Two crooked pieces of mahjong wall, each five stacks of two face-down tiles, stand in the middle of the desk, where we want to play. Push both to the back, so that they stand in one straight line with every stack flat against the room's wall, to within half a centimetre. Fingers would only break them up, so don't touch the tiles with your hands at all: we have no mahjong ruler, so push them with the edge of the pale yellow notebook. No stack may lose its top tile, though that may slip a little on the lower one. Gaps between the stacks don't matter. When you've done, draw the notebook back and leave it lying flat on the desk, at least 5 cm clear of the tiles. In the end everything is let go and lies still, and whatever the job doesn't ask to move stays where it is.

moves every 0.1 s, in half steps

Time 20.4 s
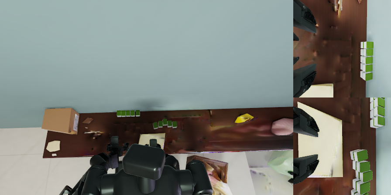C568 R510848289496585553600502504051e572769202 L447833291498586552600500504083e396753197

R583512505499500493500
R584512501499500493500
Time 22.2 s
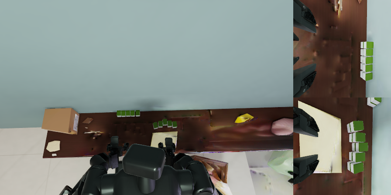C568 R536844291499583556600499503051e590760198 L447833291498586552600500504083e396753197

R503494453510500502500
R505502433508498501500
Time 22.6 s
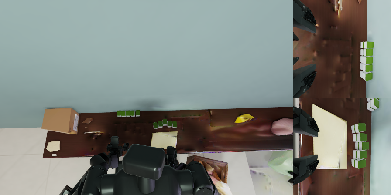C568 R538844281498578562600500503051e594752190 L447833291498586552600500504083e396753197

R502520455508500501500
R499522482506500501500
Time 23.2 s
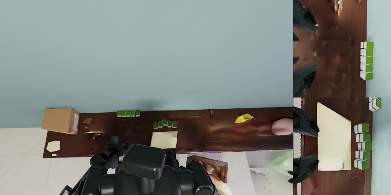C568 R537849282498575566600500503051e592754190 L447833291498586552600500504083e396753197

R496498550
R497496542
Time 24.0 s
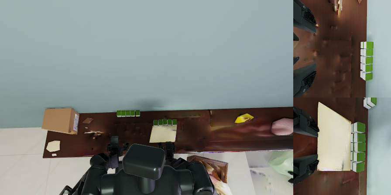C568 R536849294498576565600500504051e588760196 L447833291498586552600500504083e396753197

R500496552
R500494561
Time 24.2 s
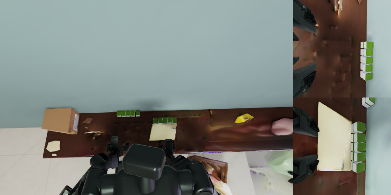C568 R536849299498576565600500504051e588762199 L447833291498586552600500504083e396753197

R499494563
R500494565
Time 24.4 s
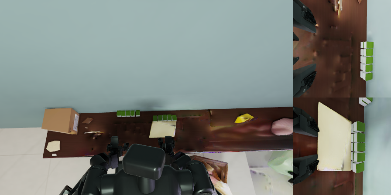C568 R536849304498576565600500504051e586765203 L447833291498586552600500504083e396753197

R500494565
R501494559
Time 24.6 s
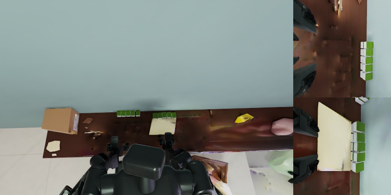C568 R536849310498576565600500504051e585767206 L447833291498586552600500504083e396753197

R500496552
R501496539
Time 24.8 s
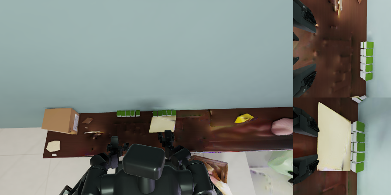C568 R536849314498575566600500503051e584769209 L447833291498586552600500504083e396753197

R500496530
R501498518
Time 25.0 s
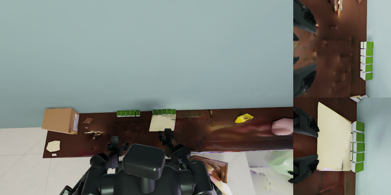C568 R536849316498576565600499504052e584769211 L447833291498586552600500504083e396753197

R500496511
R501496509
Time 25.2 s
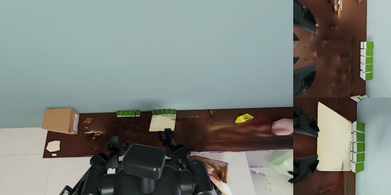C568 R536849316498576565600499504052e584770211 L447833291498586552600500504083e396753197

R501496509
R501494509
R501494509
R501496509
R501494509
R502486501496500500500
R502476490491500501500
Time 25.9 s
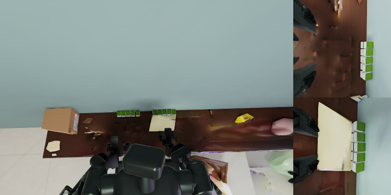C568 R536848315498578563600500504052e584770211 L447833291498586552600500504082e396753197

R498474510487500501500
R493480527483500499500
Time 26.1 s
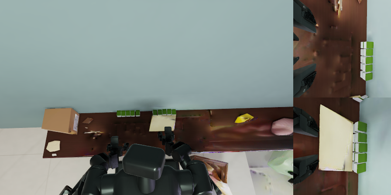C568 R535847315498582557600500504052e582771214 L447833291498586552600500504082e396753197

R489482561487502499500
R485490576489502500500
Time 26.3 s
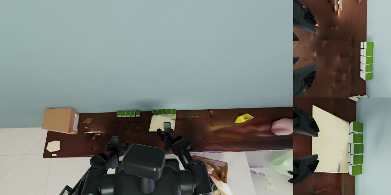C568 R534845321498585553600500504052e578774221 L447833291498586552600500504082e396753197

R492512555494500499500
R498526530e506502537
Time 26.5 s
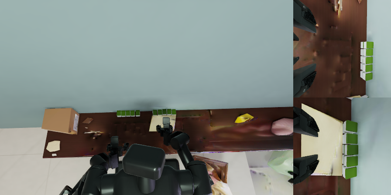C568 R533846326498585552600500503052e576775227 L447833291498586552600500504082e396753197

R499534487496500498500e518496510
R502528466493498497500
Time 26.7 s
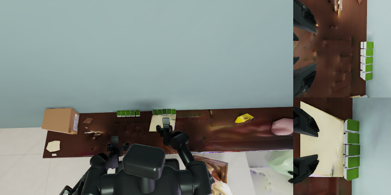C568 R533848326499585553600500503052e578775227 L447833291498586552600500504082e396753197

R504522445494498499500
R503520427494498499500
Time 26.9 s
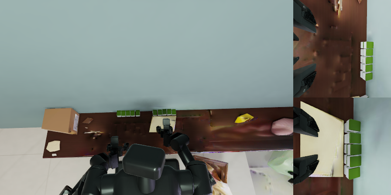C568 R533848323498585553600500503052e579774225 L447833291498586552600500504082e396753197

R502520414492498499500
R500520409492498499500
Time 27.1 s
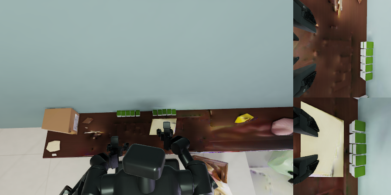C568 R533848317499585553600500502052e581773220 L447833291498586552600500504082e396753197

R501520411494496498500
R500520413494496498500
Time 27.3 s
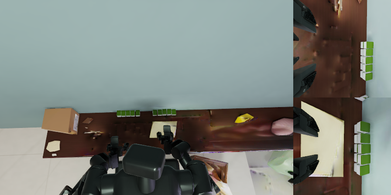C568 R534848312499584553600500502052e583771215 L447833291498586552600500504082e396753197

R499520430492498499500
R498520445492498499500
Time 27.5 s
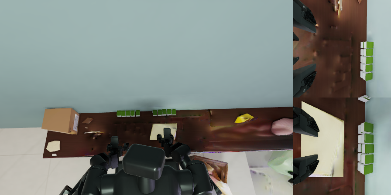C568 R534848308499585553600500502052e584770212 L447833291498586552600500504082e396753197

R497494472496498500500
R497470492499498502500
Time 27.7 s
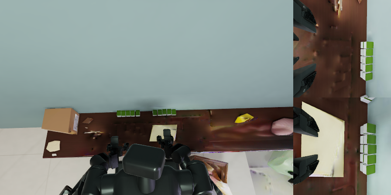C568 R533847305498586552600500503052e584769211 L447833291498586552600500504082e396753197

R498440495502498501531
R503420493503500499531
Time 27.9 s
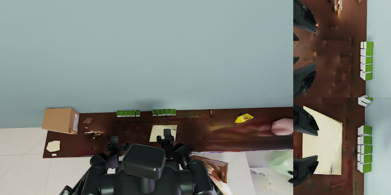C568 R533841304498586552600500503065e585769209 L447833291498586552600500504082e396753197

R501418468502500501524
R502418455502500501511
